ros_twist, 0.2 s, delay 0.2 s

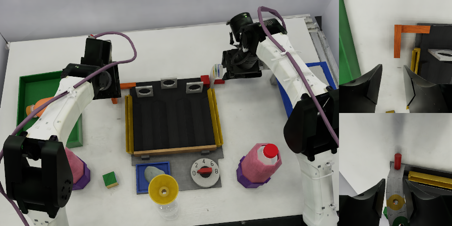R 511 -173 93, 24 -3 -97, -97 2 -24, 36. L 476 200 94, 50 1 -86, 1 -100 -1, 41. Camera 5 46 888, 43 -3 -90, -10 -99 -2

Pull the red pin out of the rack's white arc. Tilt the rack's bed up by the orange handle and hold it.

right_twist: {linear: {x: -0.002, y: 0.001, z: -0.002}, angular: {x: 0.00, y: 0.00, z: 0.00}}
right_gripper: {position: 0.036}
left_twist: {linear: {x: 0.001, y: 0.000, z: 0.006}, angular: {x: 0.00, y: -0.02, z: 0.00}}
left_gripper: {position: 0.040}
